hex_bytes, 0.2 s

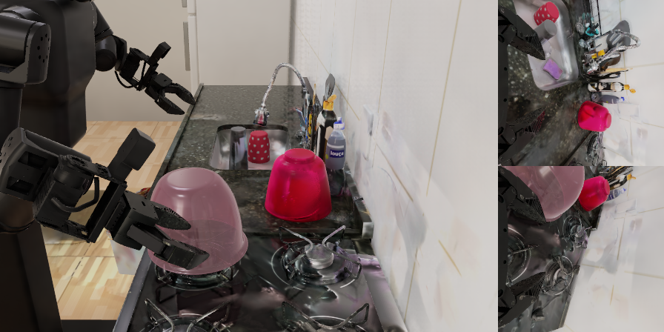R -70 442 661, 76 57 33, 40 -1 -91, 95. L -175 457 1435, 79 57 -20, -26 1 -97, 95. Camera 747, 0 41 91, 100 0 0

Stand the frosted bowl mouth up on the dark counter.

7F97FB8197F17E978E0007F782C8237C7801808000
